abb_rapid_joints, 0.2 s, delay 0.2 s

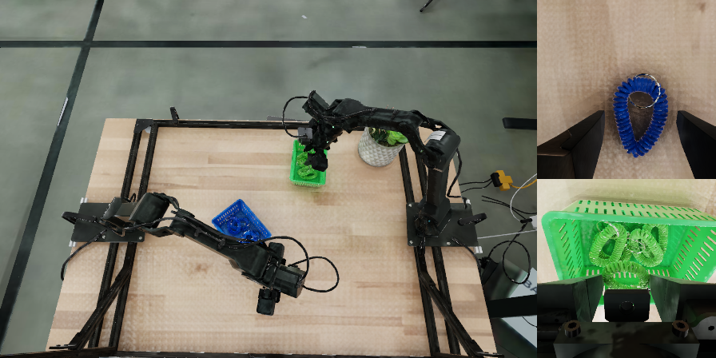R joints -39 113 81 -42 -20 -35, 219 -100 63, -11 39 -91, -99 -1 12, 45. L joints -21 131 101 -46 -4 -11, -173 -3 25, -4 -23 -97, -99 17 0, 46. Camera -308 18 1030, 42 1 -91, 2 -100 0
T_ROB_R: MoveAbsJ [-39.3,112.8,80.9,-42.2,-19.8,-35.2], vmax, fine, tool0;
T_ROB_R: g_MoveTo 44.8;
T_ROB_L: MoveAbsJ [-20.6,130.9,101.4,-46.5,-3.6,-10.7], vmax, fine, tool0;
T_ROB_L: g_MoveTo 46.2;

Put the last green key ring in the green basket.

T_ROB_R: MoveAbsJ [-39.2,114.1,78.7,-38.6,-19.7,-35.1], vmax, fine, tool0;
T_ROB_R: g_MoveTo 57.6;
T_ROB_L: MoveAbsJ [-20.6,132.3,100.1,-43.7,-3.6,-10.3], vmax, fine, tool0;
T_ROB_L: g_MoveTo 3.1;
